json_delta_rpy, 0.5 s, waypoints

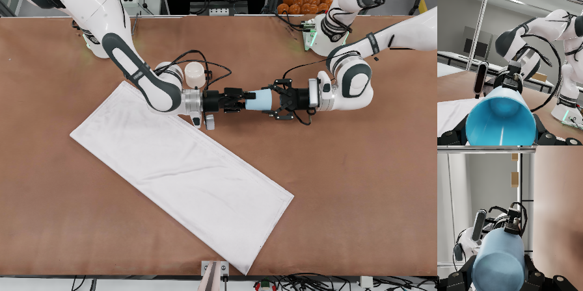R 431 135 253, -1 100 0, 0 0 -100, 63. L 428 170 249, 2 -100 0, -96 -3 27, 75. Camera 860 29 1047, -32 -1 -95, 0 100 -1

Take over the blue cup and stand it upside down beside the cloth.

{"right": {"position": {"x": -0.2, "y": -2.3, "z": 0.2}, "rotation": {"roll": -0.1, "pitch": -0.3, "yaw": 0.1}, "grip": 0.25}, "left": {"position": {"x": -0.8, "y": -0.7, "z": -0.1}, "rotation": {"roll": -0.1, "pitch": -0.1, "yaw": -0.1}, "grip": 1.00}}
